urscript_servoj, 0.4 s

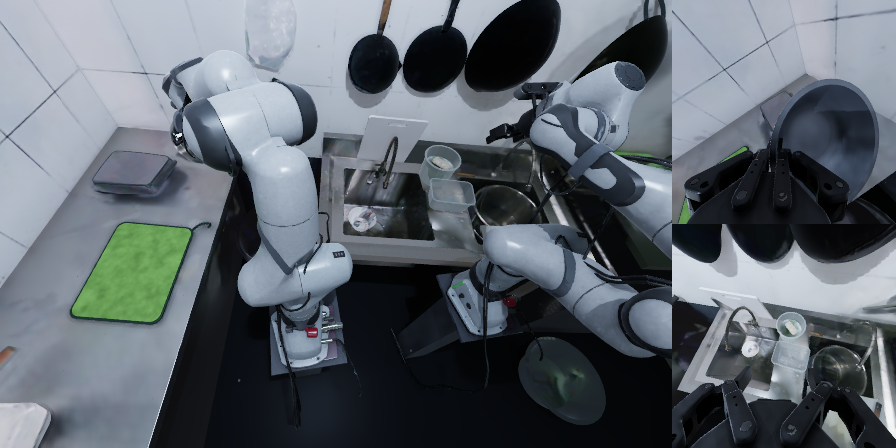R joints -5 -65 -6 -162 -2 127 -9, 348 -366 725, 50 -1 -87, -1 -100 1, 88. L joints 8 15 18 -118 76 149 -81, 598 669 569, 27 73 -63, 72 -58 -38, 11. Camera -259 311 1274, 53 -16 -83, -17 -98 8
servoj([-0.0844, -1.1313, -0.1105, -2.8243, -0.0380, 2.2092, -0.1555]) # right
rq_move(0) # right
servoj([0.1465, 0.2687, 0.3114, -2.0581, 1.3327, 2.6025, -1.4218]) # left
rq_move(225) # left

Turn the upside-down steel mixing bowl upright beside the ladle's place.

servoj([0.3561, 0.4148, 0.1625, -1.9279, 0.7590, 2.7495, -1.1170]) # left
rq_move(254) # left
